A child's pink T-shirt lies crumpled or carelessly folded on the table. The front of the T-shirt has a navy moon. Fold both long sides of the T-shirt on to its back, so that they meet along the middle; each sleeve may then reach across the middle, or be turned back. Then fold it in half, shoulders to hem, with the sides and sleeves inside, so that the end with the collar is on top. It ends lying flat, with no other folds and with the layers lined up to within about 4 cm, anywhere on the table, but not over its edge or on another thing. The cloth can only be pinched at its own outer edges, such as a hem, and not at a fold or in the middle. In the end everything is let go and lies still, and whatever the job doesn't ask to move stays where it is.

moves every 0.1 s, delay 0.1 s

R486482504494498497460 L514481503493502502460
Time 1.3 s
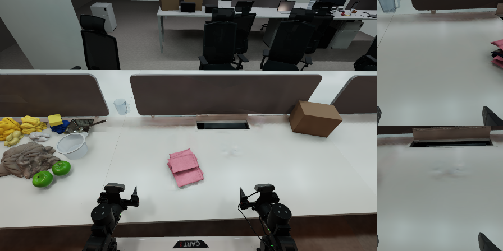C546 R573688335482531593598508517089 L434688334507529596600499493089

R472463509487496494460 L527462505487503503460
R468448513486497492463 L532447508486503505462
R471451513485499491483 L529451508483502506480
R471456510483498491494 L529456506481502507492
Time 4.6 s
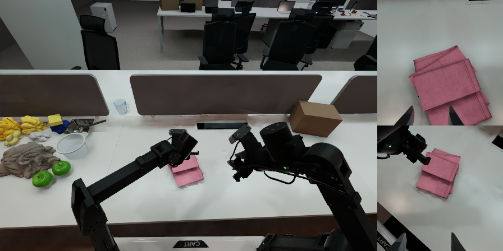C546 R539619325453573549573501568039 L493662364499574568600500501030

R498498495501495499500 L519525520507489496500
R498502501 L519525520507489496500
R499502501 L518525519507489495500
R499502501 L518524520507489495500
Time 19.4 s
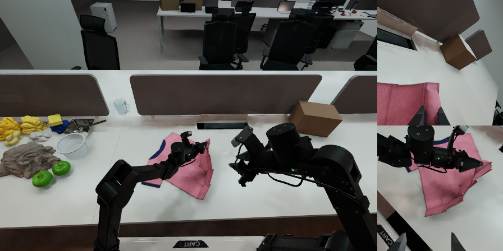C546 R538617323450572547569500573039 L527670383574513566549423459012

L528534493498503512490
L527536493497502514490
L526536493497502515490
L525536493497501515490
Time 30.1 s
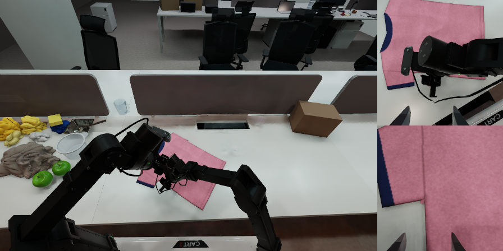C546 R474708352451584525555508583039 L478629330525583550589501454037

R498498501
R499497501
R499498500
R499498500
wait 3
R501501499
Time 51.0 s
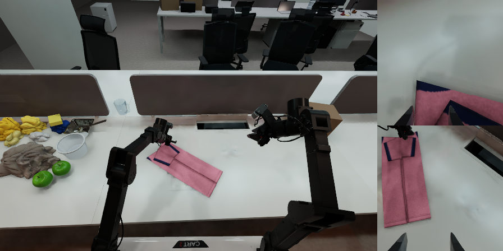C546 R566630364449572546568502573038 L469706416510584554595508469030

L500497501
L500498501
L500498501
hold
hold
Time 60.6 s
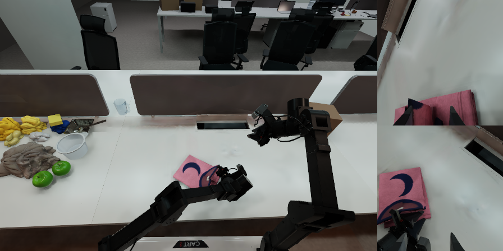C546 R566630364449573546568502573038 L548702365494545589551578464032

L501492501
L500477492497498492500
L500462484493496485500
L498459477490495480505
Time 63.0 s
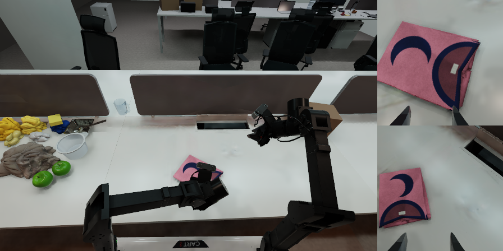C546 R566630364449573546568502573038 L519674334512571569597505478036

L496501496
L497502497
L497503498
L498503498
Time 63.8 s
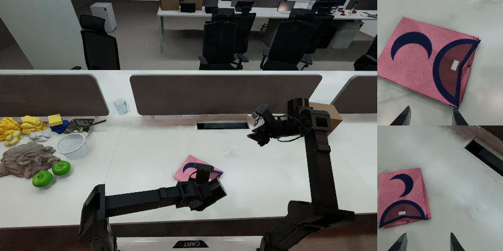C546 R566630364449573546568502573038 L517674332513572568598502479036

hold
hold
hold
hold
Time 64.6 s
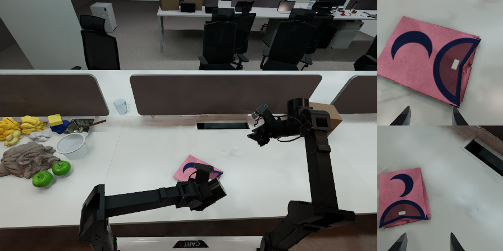C546 R566630364449573546568502573038 L517675332513572568598502479036

hold
hold
hold
hold
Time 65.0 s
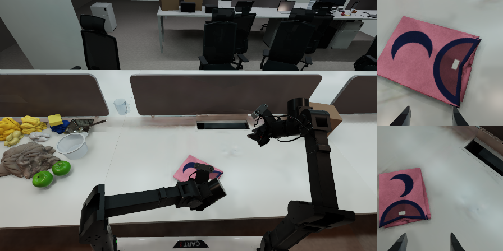C546 R566630364449573546568502573038 L517675332513572568598502479036

done
